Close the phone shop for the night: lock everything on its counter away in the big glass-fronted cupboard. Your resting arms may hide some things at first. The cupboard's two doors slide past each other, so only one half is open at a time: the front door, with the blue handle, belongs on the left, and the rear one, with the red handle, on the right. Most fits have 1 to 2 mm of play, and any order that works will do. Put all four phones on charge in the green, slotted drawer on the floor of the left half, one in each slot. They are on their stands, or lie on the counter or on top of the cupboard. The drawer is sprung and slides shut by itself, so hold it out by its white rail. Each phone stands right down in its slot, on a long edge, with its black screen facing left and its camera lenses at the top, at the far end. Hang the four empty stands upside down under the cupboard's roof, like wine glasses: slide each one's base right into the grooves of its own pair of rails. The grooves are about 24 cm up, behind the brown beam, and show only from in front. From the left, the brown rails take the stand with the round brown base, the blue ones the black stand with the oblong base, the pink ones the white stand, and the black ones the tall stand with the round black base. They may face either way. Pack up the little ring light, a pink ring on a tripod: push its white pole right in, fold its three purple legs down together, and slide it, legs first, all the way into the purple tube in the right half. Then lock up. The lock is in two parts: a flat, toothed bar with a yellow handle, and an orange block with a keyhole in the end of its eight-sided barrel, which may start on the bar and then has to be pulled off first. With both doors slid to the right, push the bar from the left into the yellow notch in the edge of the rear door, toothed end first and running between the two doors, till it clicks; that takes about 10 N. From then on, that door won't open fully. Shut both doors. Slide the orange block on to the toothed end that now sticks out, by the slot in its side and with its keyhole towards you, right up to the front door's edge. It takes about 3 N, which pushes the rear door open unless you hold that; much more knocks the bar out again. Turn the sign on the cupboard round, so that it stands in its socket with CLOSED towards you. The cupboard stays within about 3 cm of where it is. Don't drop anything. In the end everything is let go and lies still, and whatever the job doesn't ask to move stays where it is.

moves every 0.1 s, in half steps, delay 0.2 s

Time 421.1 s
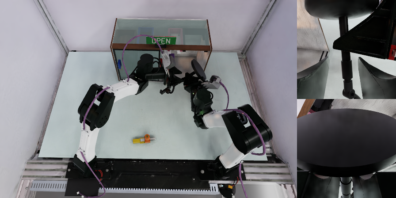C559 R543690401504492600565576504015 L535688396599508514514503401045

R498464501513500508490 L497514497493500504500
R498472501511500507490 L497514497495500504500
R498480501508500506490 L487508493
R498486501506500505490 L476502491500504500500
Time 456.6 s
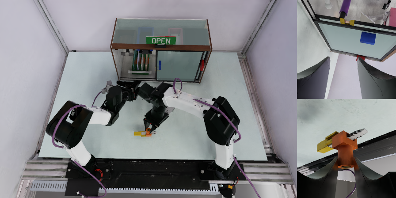C559 R496715339484598487575503434024 L481704396537523590505403523043

R558440685602506497490 L507482502504500492500
R556454679601508489490 L507482502504500492500
R538462668600512485490 L507482502504500492500
R526460664600516485490 L506486500503500495500
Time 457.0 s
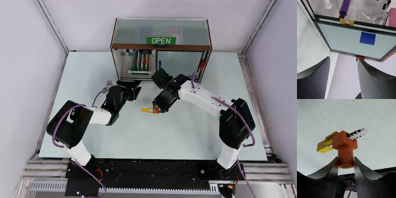C559 R505709363482595525572530437024 L481704397537523590504403523043

R512446651601522489490 L506490500
R506436645603526493490 L506496498
R488416623602528497490 L504498499
R472402605601528502490
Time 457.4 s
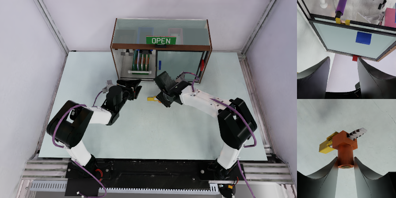C559 R510715380494582556573542446024 L482702397538521590501402522043

R447398571586520507490
R433402542571514511490
R453412530552510511490
R480422529538512509490
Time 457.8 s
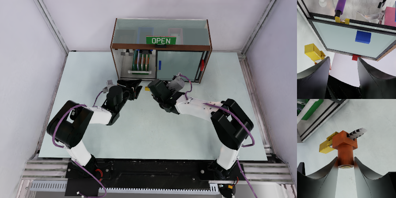C559 R504712389499558581572557460024 L482702397538520590501402522043

R506434534530514507490
R516442533525514505490
R515446529520512504490
R513448527518512505490
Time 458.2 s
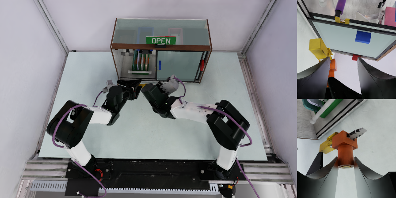C559 R498709388496549587571563467023 L482702397538520590501402522043

R512452526518510505490
R508456520514508506490
R504464513510504505490
R500472506506502505490
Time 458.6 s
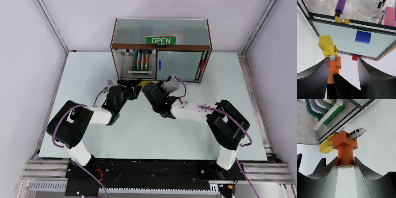C559 R499706391500545589570564468023 L482702397538520590501402522043

R496478501
R496480499
R496482499
R496486499
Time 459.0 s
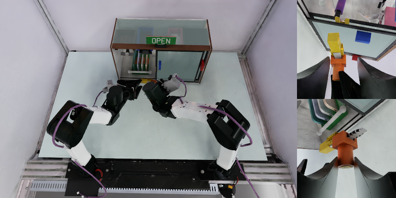C559 R500704392501542591569565469023 L482702397538520590501402522043

R496492499
R494498500
R494500500
R496502499
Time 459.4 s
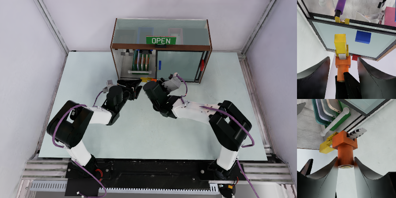C559 R500702392501541591568567469023 L482702397538520590501402522043

R497506499
R499510496
R499510496
R499510496
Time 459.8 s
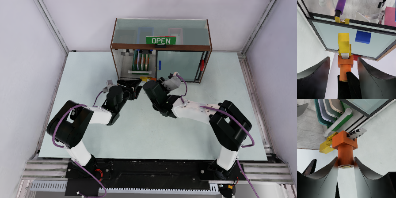C559 R499701392500540591567567470023 L482702397538520590501402522043

R499508498
R500506500
R500506500
R497506499
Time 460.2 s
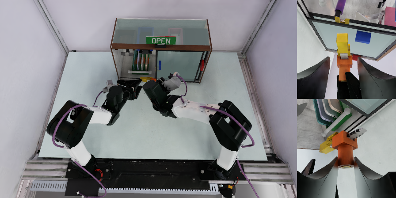C559 R500702392501541591568567470023 L482702397538520590501402522043

R497506499
R497506499 L500504506497494499500
R500506500 L502506514496488499500
R497504499 L505508522496488499500
R497506499 L504516526493488498500
R497506499 L496524522491490499500
R500504500 L496534520489492499500
R500504500 L495532518491494499500
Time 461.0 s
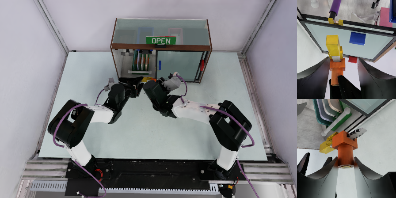C559 R500702392500541591568567470023 L484700399536518591500402520043

R500504500 L498528520491494499500
R500504500 L496528522493494498500
R500504500 L496524522493494498500
R500504500 L496526522493494498500
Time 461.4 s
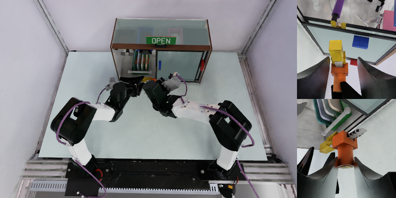C559 R499702392500541591568567470023 L485701401536520591500402521043

R500504500 L495524516493494498500
L493522511493496498500
L492522507493496498500
L492522507493496498500
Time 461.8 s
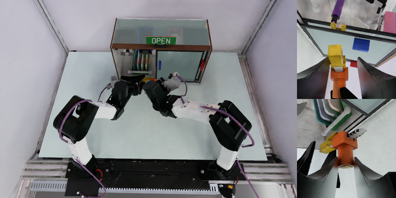C559 R499702392500541591568567470023 L486702403536520591500402521043

L494522506493496498460
L494522506493496498460
L493518504496496499470
R501502497 L494498506501496497482
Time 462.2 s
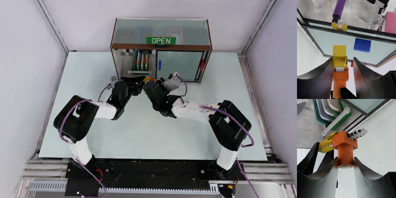C559 R499702392500541591567567469023 L486703403536522591501403523024

L494498506501496497482
L494498506502496499482
L494496506
L493496504
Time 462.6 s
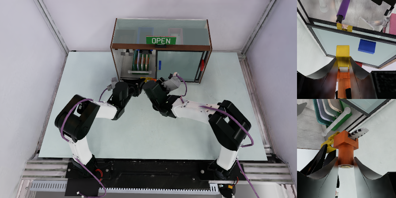C559 R499702392500541591567567469023 L486705403536523591500403525018

L493496504
L493498504
L495496504
L495496504
L495496504
L495498504
L495498504
L495498504
L495498504
L495496504
L495498504
L495498504
L495498504
L497498503
L496498501
hold
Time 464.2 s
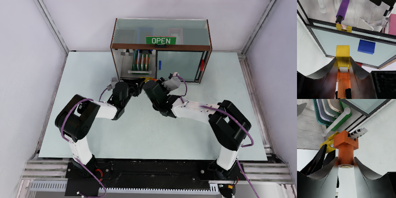C559 R499702392501541591567567469023 L486705404535523591500403524018

hold
L498498501500498500514
L498498501500498500512
L498500501499500498511
R499494503 L514500491499508498500
R497492503 L521500487499512496500
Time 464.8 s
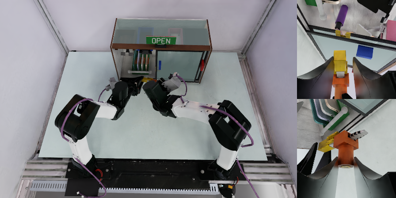C559 R500703392501543590569565468023 L483705405530522593500403523029

R497492503 L521500487499512496500
R497492503 L518500490499512496500
R497492503 L515502493499512496500
R497492503 L511502495499510498500
R497492503 L508502498499510498500
R497492503 L510502497499508498500
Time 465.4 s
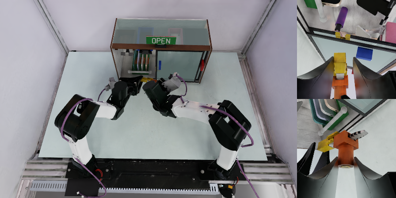C559 R500703392501543590569565468023 L483705406530522593499403523029

R497494503 L510502497499508498500
R499494503 L509504495497506499500
R499496503 L511504495497506499500
L511506495498506501500
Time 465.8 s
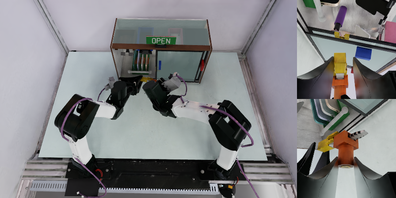C559 R500703392501542591569566469023 L483704406531521593499403523029

L511506495498506501500
L509506495498506501500
L509506495
L505504496
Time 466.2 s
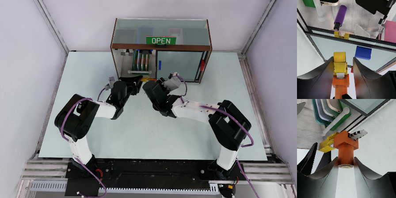C559 R500702392501542591568567469023 L483704406532521592499403523029

L504504499
hold
hold
hold
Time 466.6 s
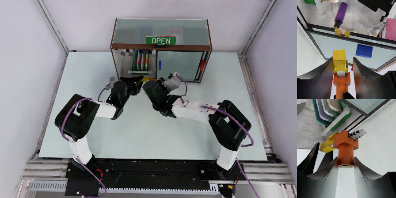C559 R500702392501541591568567469023 L484704405533522592499403523029

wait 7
L501506502
L501510504
L501510504498500501470
L501506502498500501470
L500500500500500500482
L500498500499500498482
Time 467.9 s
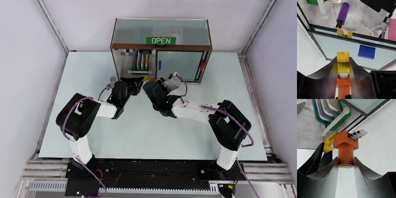C559 R500702392501542591568567469023 L484706406534523591500403524017

L500498500499500498482
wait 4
R504498499 L494498500
R508498498 L488498502
R510498497 L486498502
R511498496 L478498505
R511498496 L471498507
R511498496 L469500508
R514498498 L461500510
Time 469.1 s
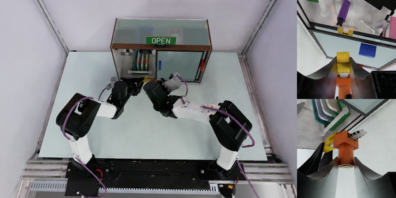C559 R500702392501542591568567469023 L485706405536523590500403525018

R516498497 L454500512503492501490
R518498498 L450500514503490501490
R520498498 L444500515503488501490
R525498499 L438502517503484503490
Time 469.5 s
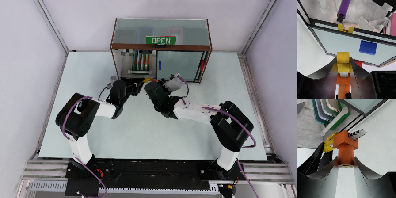C559 R501702391500541591567567470023 L486706405540523589500403525018

R525498499 L435502518501482504490
R529500497 L429504520501480504490
R531500499500502494490 L421506523501478504490
R533500498500504494490 L417506524501476504490
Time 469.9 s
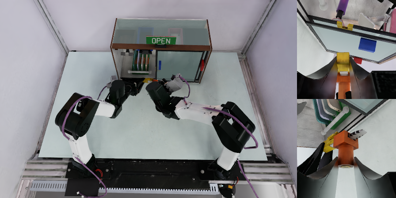C559 R501702391498541591566569471023 L486705404544522587500403525018

R535500497500504492490 L412506526502474506490
R537502499500504492490 L406510527502472506490
R539502498497506490490 L403510531500470506490
R544504499497506490490 L397512532500466506490
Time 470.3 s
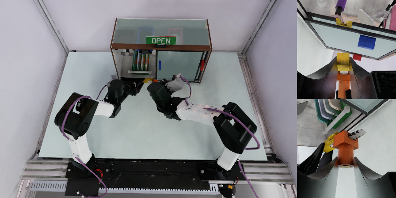C559 R502702390496541591566570472023 L486705404548521585500403524018

R546504498498508488490 L393514534500464508490
R550506499498508488490 L389516535500462508490
R548506500498510488490 L390516537499460509490
R547506502498510488490 L391516539499458509490
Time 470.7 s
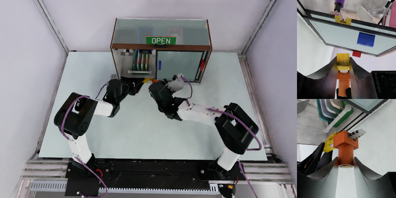C559 R502701390494541591565571473023 L486704403551520583500403524018

R547506502498512486490 L389516541499456509490
R547506502498512486490 L389518541499456509490
R547508502498512486490 L391518540499456509490
R549508502498512486490 L391518540499454509490
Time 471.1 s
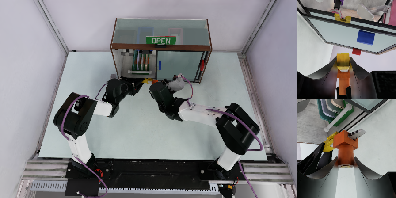C559 R502701390493540591565571474023 L486704403553520582500403523018

R549508502498512486490 L391518540499454509490
R549508502498512486490 L391518540499454509490
R542506501498512488490 L404516536499460509490
R536506501499510490490 L417514530498466507490
R530506501500508492490 L431512526500472506490
R523506501498506492490 L444510522499476504490
R520504502498506494490 L455508516499482504490
R515504502499504496490 L462506514499484503490
R513504500 L468506512499488503490
R511504501 L474504510499490503490
R509502501499502498490 L480504508501492502490
R506504500 L485504507501494502490
R504502501 L485504505
R506504500 L485502507501494502507
R506502500 L483504507501494502500
R506502500 L485504507501494502500
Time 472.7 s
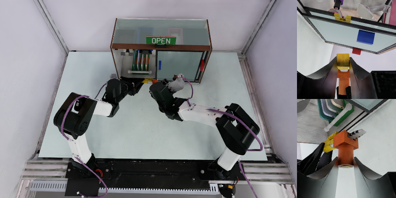C559 R502701390492541591565571474023 L486704403553520582500403523018

R506502500 L485502507501494502500
R506502500 L485502507501494502500
R504504501499504496490 L485504507499488503500
R504504501498506494490 L488504508499482504500
R505504503498506492490 L488506508499476504500
R505504503500508492490 L488506510500470506500
R502502506500508492490 L485506511500466506500
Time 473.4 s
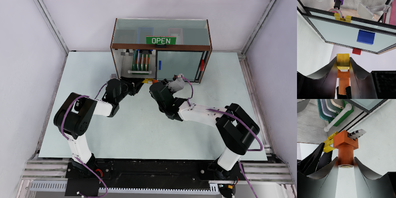C559 R502701390493541591565571473023 L486704403553520582501403523018

R497500505500508492490 L481506512499464504500
R494498506500506492490 L478504511497466505500
R489498505500506494490 L476504510497468503500
R487500506501504496490 L474504510497474505500
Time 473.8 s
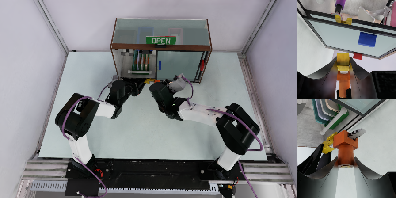C559 R504702390498542591567568470023 L488705403546521586501403523018

R485502507 L473506508497478503500
R485502505 L473506508497482505500
R487502504 L475504506497482503500
R492502502 L478506503497486503490
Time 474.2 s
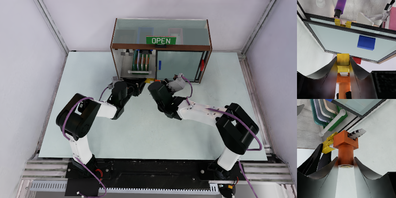C559 R504701390500542591567567469023 L488705404541521589500403523018

R496502501 L482504502497488503490
L485504500499490503490
L487506500499492503490
L488506502498494501490
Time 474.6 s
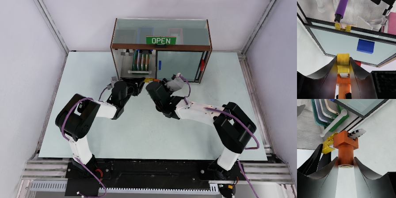C559 R503701391501541591568567469023 L486704404537522590500403523018

L490506501
L490506503
L490504503
L492504502
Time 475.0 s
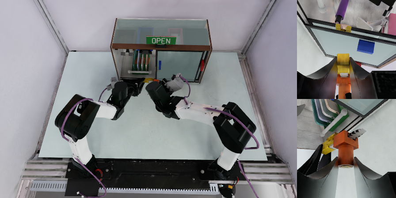C559 R503701391501541591568567469023 L486705404536522591500403524018

L493504504
L493504504
L495502504
L495502504
L495502504
L495504504
L495502504
L495502504
L495502504
R507502502499502498490 L490502503501496502490
R514502504501504496490 L484502503501492502490
R520504504500508494490 L478502505501490502490
R525506505502508493490 L473504508501488502490
R529506506501510491490 L472504511499488503490
R533506506501512491490 L468504512499488504490
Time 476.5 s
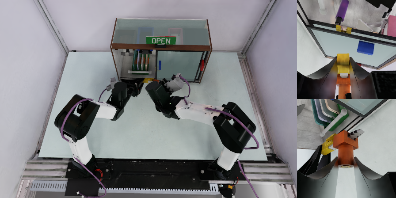C559 R503701391501541591568567469023 L485705404534522591499403524018

R535508506501512491490 L474504510499490503490
R535508504501510491490 L488502502
R532510501500508492490 L500502494
R526510496500506492490 L515498489502512499490
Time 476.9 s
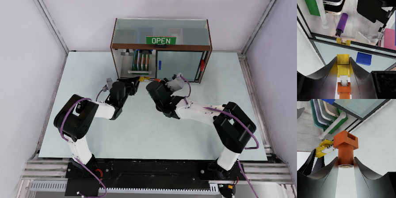C559 R504701392503541591567567468023 L478706407524523594498403524018

R523508495498504494490 L536488482503522497490
R523508495498502494490 L554480479505530494490
R522508495498502494490 L560478477506534494490
R520506496 L564476476506534492490
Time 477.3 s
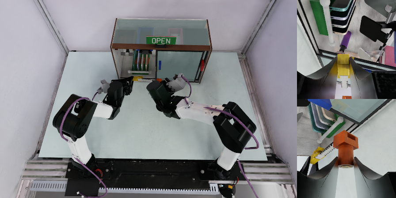C559 R506702392506540591568566467023 L470709409513526596498404527018

R518502497 L568474475508534491490
R518500497 L572472475508536491490
R516500497 L572472475508536491490
R514500498 L568472477508534491490
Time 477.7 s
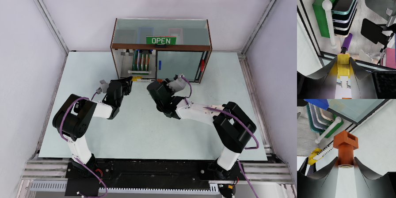C559 R507702392507540591568565466023 L469709409512527596499404527018

R510498497 L560472479507532489490
R506500498 L555474481506528492490
L541478485506522492490
L528484489503516495490
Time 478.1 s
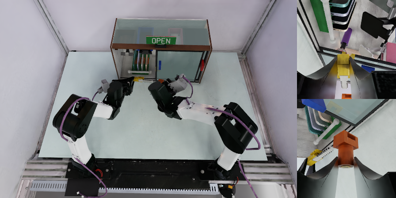C559 R509702391508540591568564466023 L472708408517526595500403526018

L519490494501512496490
L510498497499506498490
L504500499
hold
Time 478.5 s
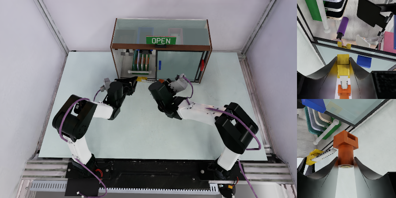C559 R509702391508540591569564466023 L476706407525523594499403524018

hold
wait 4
R499540477470490497490 L481470533522488497490
R498578454441478493490 L464440566545478496490
R496586440420474498490 L450456583550472499490
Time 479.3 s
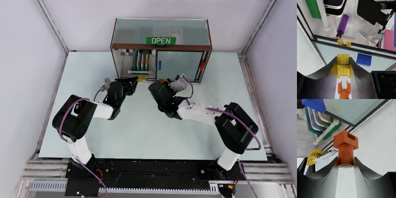C559 R509703391508541591569564465023 L477705406526523594499403524018

R484568436412474507490 L443490587545468503490
R473546435411478515490 L441526573531470505490
R472540429409480516490 L447544559520476504490
R479536419407482517490 L467542554510484505490
